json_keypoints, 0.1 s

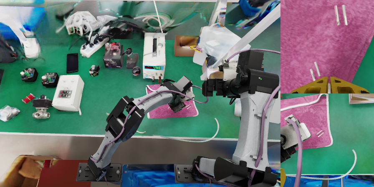R 277 -275 308, 46 0 -89, -1 -100 -1, 94. L 326 -152 69, 20 -30 -93, -88 -47 -4, 2. Camera -86 35 887, 51 1 -86, 1 -100 0
{"right": {"points": [221.9, -275.9, 414.3, 277.0, -218.4, 307.9, 276.3, -332.5, 307.1]}, "left": {"points": [302.4, -116.0, 181.3, 316.6, -156.7, 68.8, 336.0, -146.3, 69.6]}}

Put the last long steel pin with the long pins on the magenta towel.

{"right": {"points": [221.8, -275.8, 414.4, 277.0, -218.2, 308.1, 276.3, -332.6, 307.3]}, "left": {"points": [311.5, -159.9, 169.4, 332.1, -206.0, 60.1, 348.7, -194.9, 60.4]}}
